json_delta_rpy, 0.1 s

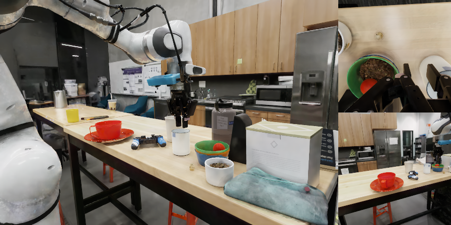R 440 -150 141, -2 -1 -100, 33 94 -2, 31. Camera -180 -476 294, 84 51 -15, 51 -86 -4

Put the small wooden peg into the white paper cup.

{"arm": {"position": {"x": -6.7, "y": -6.9, "z": -5.5}, "rotation": {"roll": 0.0, "pitch": -0.1, "yaw": -0.6}}}
